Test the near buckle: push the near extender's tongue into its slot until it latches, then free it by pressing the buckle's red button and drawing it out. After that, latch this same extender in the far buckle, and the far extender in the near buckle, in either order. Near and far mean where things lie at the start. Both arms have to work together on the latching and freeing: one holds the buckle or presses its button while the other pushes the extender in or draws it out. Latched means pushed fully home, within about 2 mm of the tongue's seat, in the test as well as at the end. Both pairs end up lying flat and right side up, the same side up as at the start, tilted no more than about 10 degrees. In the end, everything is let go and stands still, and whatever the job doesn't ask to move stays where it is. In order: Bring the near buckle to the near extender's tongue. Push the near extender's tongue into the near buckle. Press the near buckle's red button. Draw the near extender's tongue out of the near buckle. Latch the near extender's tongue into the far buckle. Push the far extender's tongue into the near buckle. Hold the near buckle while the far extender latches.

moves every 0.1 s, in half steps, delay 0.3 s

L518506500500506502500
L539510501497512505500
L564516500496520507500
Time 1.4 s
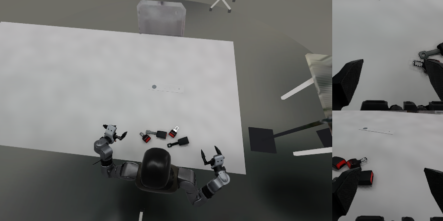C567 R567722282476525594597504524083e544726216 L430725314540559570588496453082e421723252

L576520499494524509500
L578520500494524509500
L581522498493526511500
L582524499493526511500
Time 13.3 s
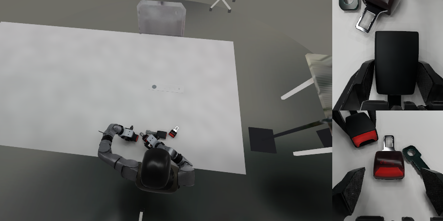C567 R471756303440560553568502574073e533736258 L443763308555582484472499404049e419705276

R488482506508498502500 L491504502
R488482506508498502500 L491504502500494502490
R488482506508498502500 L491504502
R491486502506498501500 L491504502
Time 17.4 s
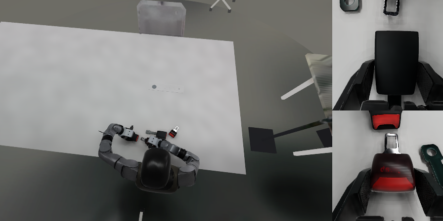C567 R471762300424559527534501594050e543731265 L443763308555582484472500404049e419706276

R491500512
R491502510504498501490
R496502509
R500502508
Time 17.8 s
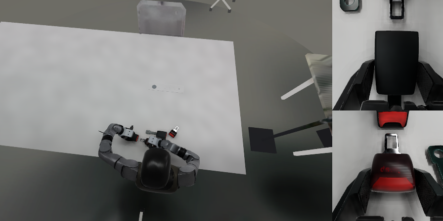C567 R470763300422558524530502595050e543730266 L443763308555582484472500404049e419706276

R503500507
R503500507
R503500507
R503500507
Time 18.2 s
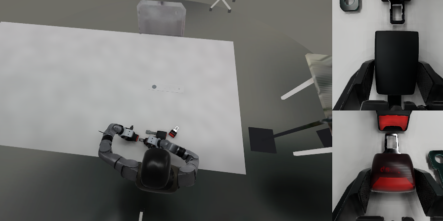C567 R469763300421557524529501596050e542730267 L443763308555582484472500404049e419706276

R503500505
R503500505
R503500505
R503500505
hold
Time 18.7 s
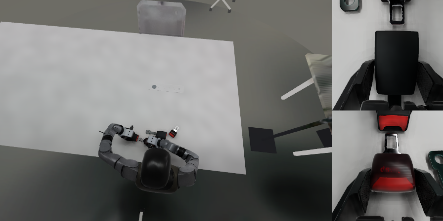C567 R469763300422558523529500596050e542730267 L443763308555582484472500404049e419706276

hold
hold
hold
R496500501
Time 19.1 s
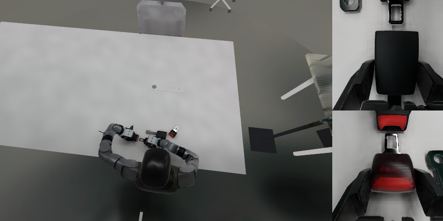C567 R469763301422558524529500596050e542730267 L443763308555582484472500404049e419706276

R492500500
R483502502500502500490
R475502502
R468502505
R466502506
R464502506
R466502506
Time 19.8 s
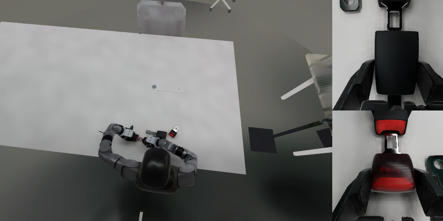C567 R466763302422558525531500595050e539731268 L443763308555582484472500404049e419706276

R474504504
R479504503
R479502501
R482502500
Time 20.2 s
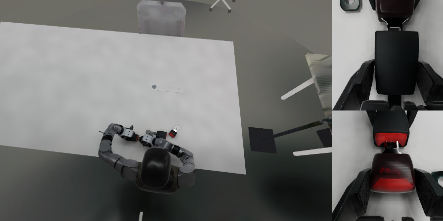C567 R460763304422558525530501595050e533730270 L443763309555582484472500404049e419706276

R484502500
R488502499
R488502499
R484502498
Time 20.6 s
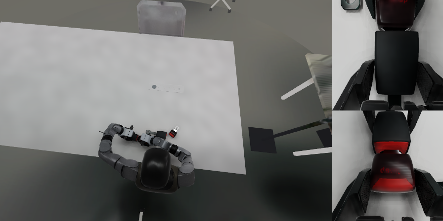C567 R457763305422558525531500595050e531730271 L443763309555582484472500404049e419706276

R484502498 L501502496
R486502497 L505502495
R491502496 L508502494
R493502494 L510502492
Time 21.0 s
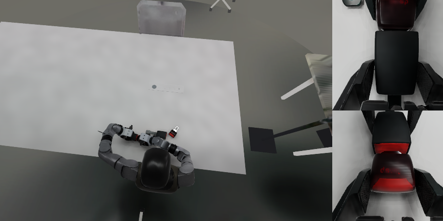C567 R456763305422558525530500595050e529730272 L442763309554583486474500403049e419705276

R493502494 L512502493
R493502494 L512502493
R493502494 L510502492
R493502494 L510502492
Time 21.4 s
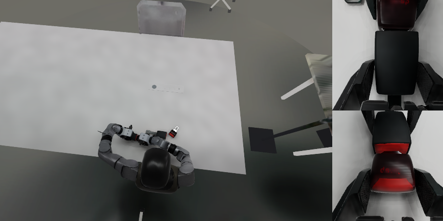C567 R455763306422558525530500595050e528730272 L441763310554583486475500403049e419705276

R493502494 L512502493
R507502489 L512500493
R520502486 L512500493
R522500485 L510500492499504498514
R518502486 L503500497498500500513
R509502490 L499498498498498500519
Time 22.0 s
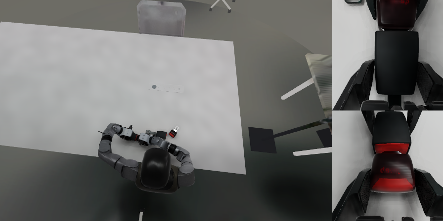C567 R456763305422558525531500595050e529730272 L443763309554583486473501404049e419705276

R502502490 L497492503500498500510
R500502492 L497476505502498500505
R500502492 L497460505
R500502492 L499452506504496499500
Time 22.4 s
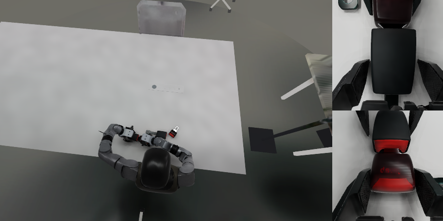C567 R459763305422558525531499595050e532730271 L443764308555582484473499404067e419705276

R500502492 L505454505504492499500
R499502494 L507460506504492499500
R499502494 L507468506502492499500
R499502496 L506478508505494497500
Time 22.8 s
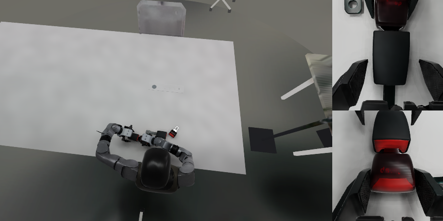C567 R459763304422558526531499595050e532730271 L442758308554583485474499403069e417701275

R499502496 L504484511509480498500
R499502496 L504488511513468499500
L504488507515458499500
L508490508515456499500
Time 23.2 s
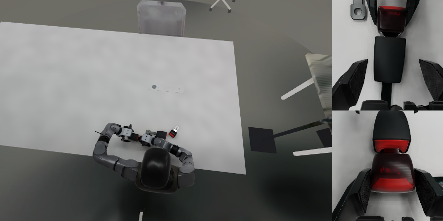C567 R459763304422558526531499595050e532730271 L443754308555583488479500402069e415697272

L508492508515456499505
L508492508515456499505
L507492506515454499500
L507492504513454499500
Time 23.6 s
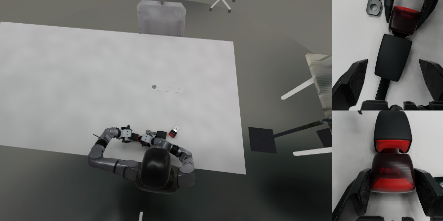C567 R459763304422558525531499595050e532731271 L443753308554583510506509401071e413689266

L505494503513456499500
L503496503513456499500
L501496502512454501500
L500498502512454501500
